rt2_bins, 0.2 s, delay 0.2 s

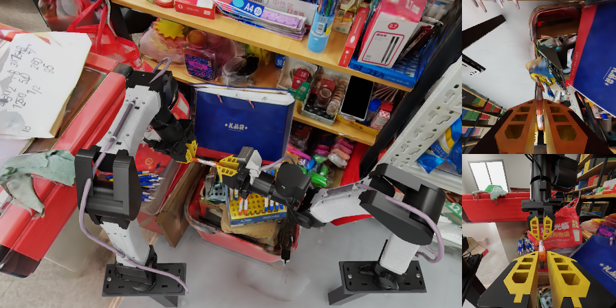R 238 105 186, 44 90 0, 90 -44 -1, 11. L 278 191 169, -20 -37 -91, 90 -43 -2, 8. Camera -158 87 959, 49 0 -87, -1 -100 0

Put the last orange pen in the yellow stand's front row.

0 128 128 128 128 128 128 255 128 128 128 128 128 128 197
